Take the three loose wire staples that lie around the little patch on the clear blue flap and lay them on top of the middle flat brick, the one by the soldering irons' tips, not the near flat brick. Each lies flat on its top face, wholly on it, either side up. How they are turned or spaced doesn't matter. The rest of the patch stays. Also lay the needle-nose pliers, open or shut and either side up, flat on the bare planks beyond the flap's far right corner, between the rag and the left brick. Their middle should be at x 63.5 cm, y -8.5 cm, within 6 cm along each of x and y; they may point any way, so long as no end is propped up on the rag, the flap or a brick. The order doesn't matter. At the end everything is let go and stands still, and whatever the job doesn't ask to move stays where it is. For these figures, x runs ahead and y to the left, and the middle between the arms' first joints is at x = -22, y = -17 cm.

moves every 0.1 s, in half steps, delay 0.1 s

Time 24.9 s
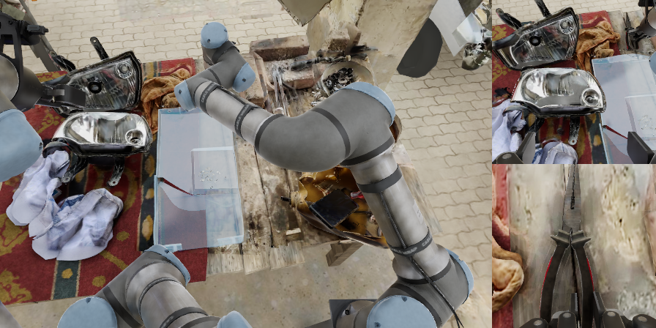C560 R479727459498597525600500509018 L413625356499587549600501499088

R500512498
R500508500
R500506500500500500514
R500504500500500500507
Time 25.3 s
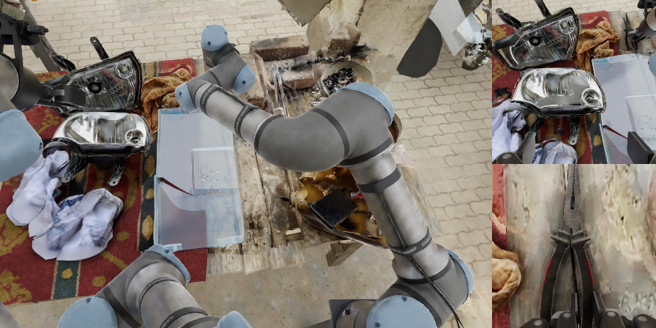C560 R479728459498597525600500509018 L413625356499587549600501499088

R500502500500500500507
R500500500500500500507
R500494500
R500488500
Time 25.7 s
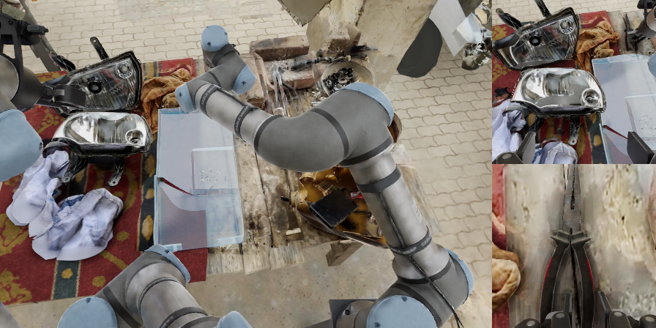C560 R479729459498597525600500509025 L413625356499587549600501499088

R500476500
R500464500
R498452500
R498446502
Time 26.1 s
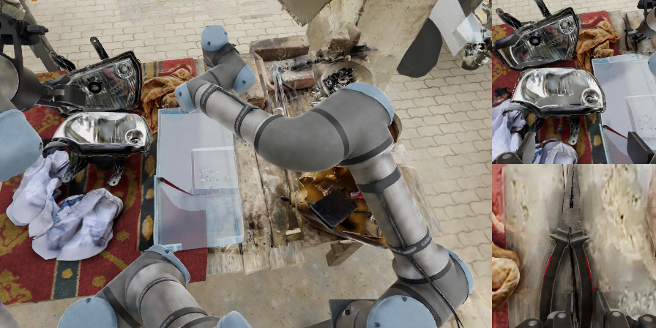C560 R479728459498597525600500509024 L413625356499587549600501499088

R498444502502500500488
R498444502502500500488
R498454502502500500488
R498452502
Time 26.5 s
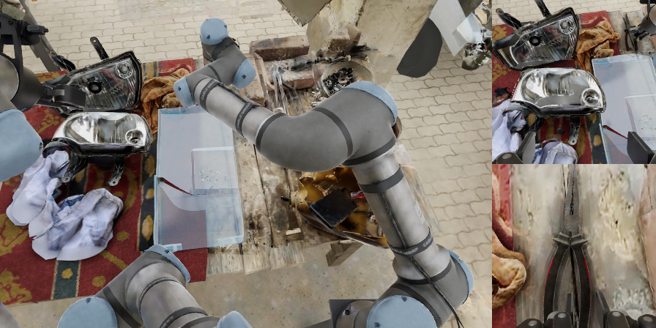C560 R479723459498597525600500509020 L413625356499587549600501499088

R498450502
R498446502
R498454502
R498464500
